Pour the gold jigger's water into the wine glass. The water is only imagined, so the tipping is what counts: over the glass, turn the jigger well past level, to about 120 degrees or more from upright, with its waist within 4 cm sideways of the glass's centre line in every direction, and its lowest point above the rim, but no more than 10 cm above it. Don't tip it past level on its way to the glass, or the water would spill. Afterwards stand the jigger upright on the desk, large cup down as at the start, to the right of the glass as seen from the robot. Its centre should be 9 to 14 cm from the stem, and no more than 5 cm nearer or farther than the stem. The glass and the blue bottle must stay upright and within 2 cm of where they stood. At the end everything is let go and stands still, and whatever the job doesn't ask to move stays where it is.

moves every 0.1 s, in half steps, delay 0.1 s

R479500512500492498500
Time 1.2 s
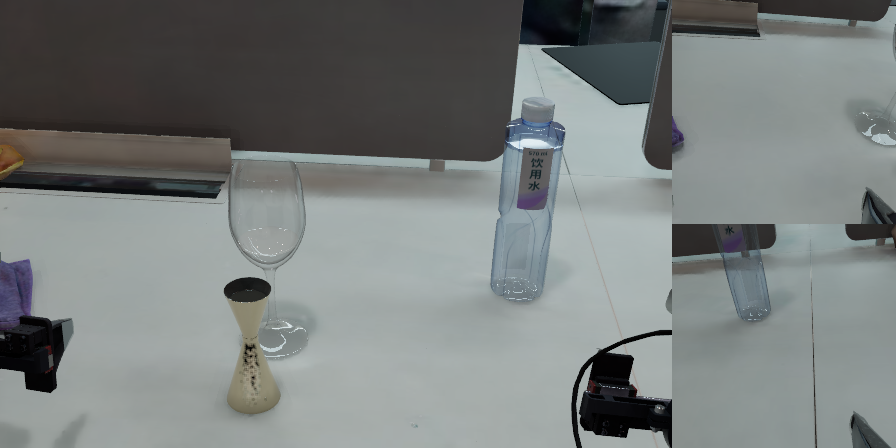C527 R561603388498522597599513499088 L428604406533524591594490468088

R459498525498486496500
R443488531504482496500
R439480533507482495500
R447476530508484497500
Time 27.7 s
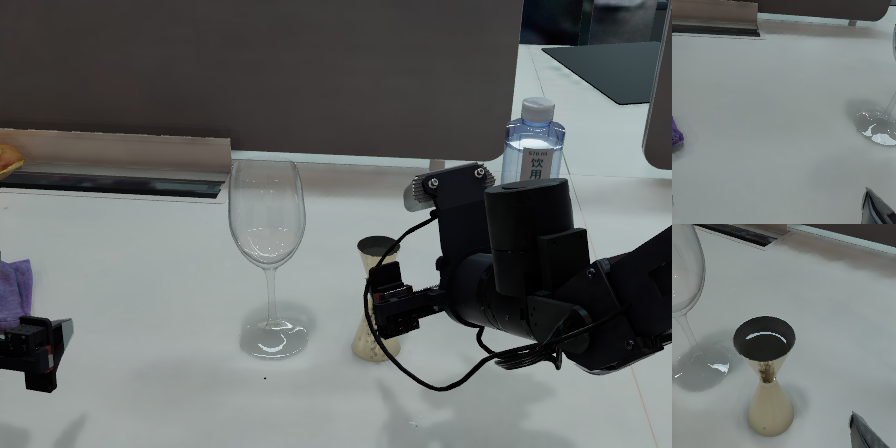C527 R514599417457536583589500546087 L428604406533524591594490468088

done
